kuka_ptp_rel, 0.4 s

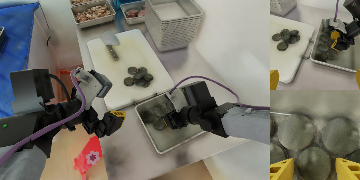R joints 27 94 42 -4 -5 -8, 321 -51 22, 45 33 -83, 59 -81 0, 48. L joints 14 54 46 -42 51 42, 254 158 218, 57 -67 -48, -75 -66 2, 93. Camera 27 81 593, 58 3 -81, 3 -100 -1

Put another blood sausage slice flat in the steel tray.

R: PTP_REL {A1 0.75, A2 3.55, A3 17.63, A4 -10.98, A5 -3.72, A6 -7.24}
R: GRIP(62.3)
